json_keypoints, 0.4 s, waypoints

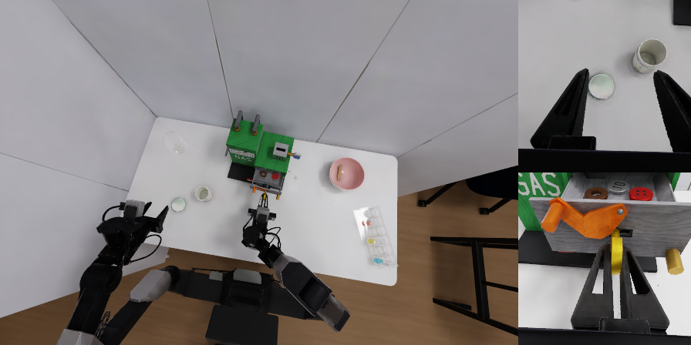R 372 -15 119, 98 -1 -20, -3 -100 -5, 7. L 264 332 242, 76 -2 -64, -2 -100 0, 58. Camera 235 -16 952, 27 4 -96, 16 -99 0
{"right": {"points": [254.9, -13.0, 142.7, 372.8, -1.2, 119.3, 372.1, -28.3, 117.8]}, "left": {"points": [171.8, 333.9, 319.0, 262.8, 292.8, 241.8, 264.3, 370.8, 241.5]}}

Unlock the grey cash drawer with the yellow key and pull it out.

{"right": {"points": [223.6, -10.9, 143.8, 341.4, -3.3, 119.9, 340.8, -23.2, 118.8]}, "left": {"points": [172.1, 334.1, 319.2, 263.1, 292.8, 242.1, 264.5, 371.3, 241.6]}}
